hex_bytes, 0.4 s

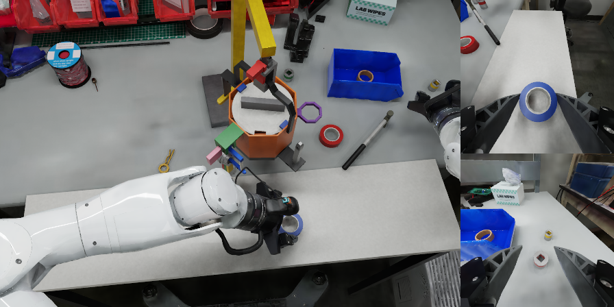R 500 824 565, 16 56 81, 98 0 -20, 51. L 132 865 249, 59 80 11, 16 2 -99, 58. Camera 899, 0 90 44, 100 0 0

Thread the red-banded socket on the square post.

8198498407C382183E5178187FF8917F981280EC71
